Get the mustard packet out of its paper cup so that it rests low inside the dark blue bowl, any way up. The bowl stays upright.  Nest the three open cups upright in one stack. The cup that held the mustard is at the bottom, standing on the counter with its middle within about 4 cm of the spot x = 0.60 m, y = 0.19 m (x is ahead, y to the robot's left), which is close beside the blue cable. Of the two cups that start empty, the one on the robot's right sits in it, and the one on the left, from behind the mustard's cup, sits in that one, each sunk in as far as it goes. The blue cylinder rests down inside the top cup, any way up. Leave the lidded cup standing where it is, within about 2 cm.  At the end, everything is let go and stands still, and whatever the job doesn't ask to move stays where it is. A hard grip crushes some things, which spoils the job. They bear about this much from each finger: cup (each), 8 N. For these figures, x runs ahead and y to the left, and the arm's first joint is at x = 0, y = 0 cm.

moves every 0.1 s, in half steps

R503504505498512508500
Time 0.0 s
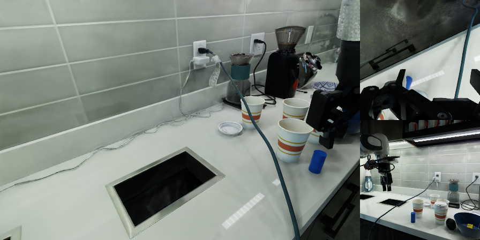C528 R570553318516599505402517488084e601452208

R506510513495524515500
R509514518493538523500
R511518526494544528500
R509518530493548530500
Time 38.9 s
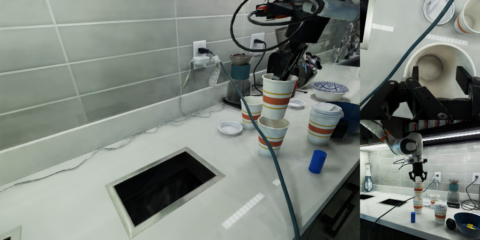C528 R564546379482596519570499571052e601455252

R503582493
R502592492
R501594494
R501582494
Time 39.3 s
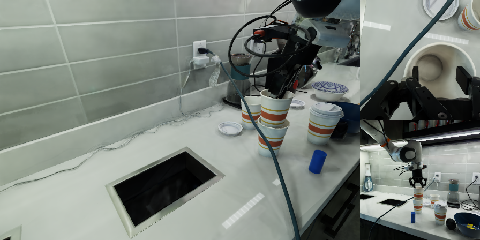C528 R564559379483597520570498571052e600456256

R501568494
R501552494
R499540494
R499534494
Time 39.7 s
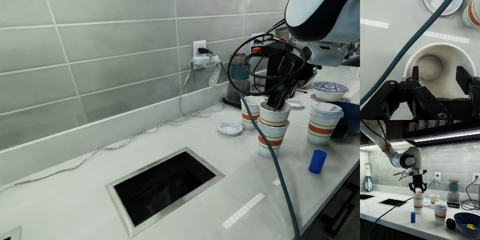C528 R565567379484597520570497571052e599458259

R497532492
R497524492
R497516492
R499512491
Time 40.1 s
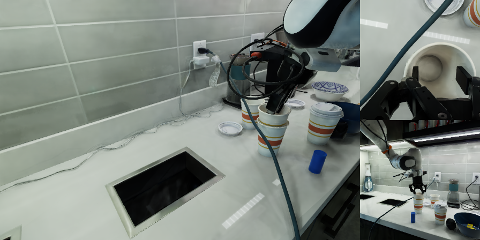C528 R565569379484597520570497571052e598458260

R499512491
R501512490501500502495
R501512487500500500495
R501512487
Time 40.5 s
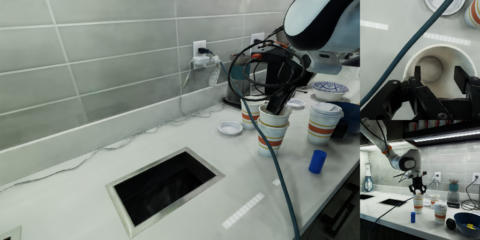C528 R565571378483596521570497571047e598458260

R500504493
hold
R498492501
R497494499
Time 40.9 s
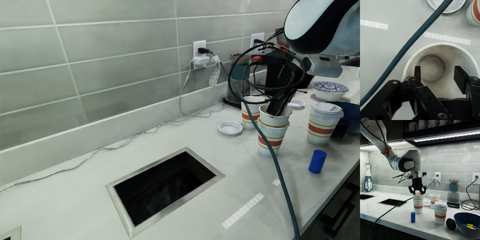C528 R565571378483596521570497571047e598458260

R499494498
R499494498
R499494498
R499474498
R499456498
R499434498
R500420496
